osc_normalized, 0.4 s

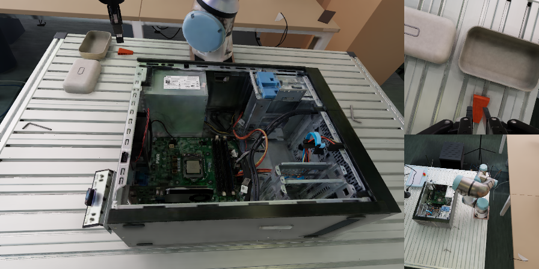R 319 31 63, 0 0 -100, 25 -97 0, 17. Camera 129 734 483, -12 -59 -80, -99 6 10

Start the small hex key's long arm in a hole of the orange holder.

[0.272, 0.182, 0.064, 0.000, 0.000, 0.608, 0.61]
